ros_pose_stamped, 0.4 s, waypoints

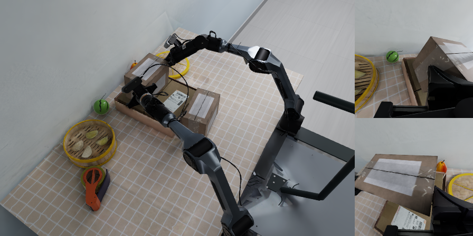R 608 -180 197, 70 35 -63, 27 -94 -22, 0. L 608 28 201, 76 -47 -45, -37 -88 29, 0. Camera 1 692 1140, 32 -53 -79, -85 -52 0
right_pose: {position: {x: 0.6084, y: -0.1805, z: 0.1972}, orientation: {x: -0.899, y: -0.082, z: -0.401, w: 0.157}}
right_gripper: {position: 0.0000}
left_pose: {position: {x: 0.6084, y: 0.0276, z: 0.2009}, orientation: {x: 0.845, y: -0.094, z: 0.476, w: 0.224}}
left_gripper: {position: 0.0000}

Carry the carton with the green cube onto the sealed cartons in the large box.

right_pose: {position: {x: 0.6106, y: -0.1589, z: 0.2135}, orientation: {x: -0.889, y: -0.099, z: -0.407, w: 0.186}}
left_pose: {position: {x: 0.6005, y: -0.0130, z: 0.2116}, orientation: {x: 0.840, y: -0.109, z: 0.474, w: 0.241}}
